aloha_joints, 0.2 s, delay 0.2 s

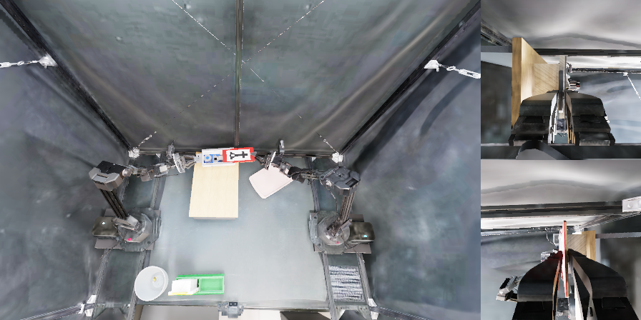R joints -54 22 36 -31 -62 106, 361 -82 144, 46 89 -2, -2 -2 -100, 3. L joints 77 17 50 -121 75 71, 327 197 142, 34 -94 -2, 2 -2 100, 5. Camera -164 1 1135, 44 -2 -90, 1 -100 3
[1.336, 0.294, 0.881, -2.116, 1.310, 1.231, 0.07, -0.937, 0.384, 0.635, -0.549, -1.088, 1.855, 0.04]

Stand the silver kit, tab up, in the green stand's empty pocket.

[1.336, 0.294, 0.881, -2.116, 1.311, 1.231, 0.00, -0.894, 0.406, 0.602, -0.512, -1.063, 1.846, 0.00]
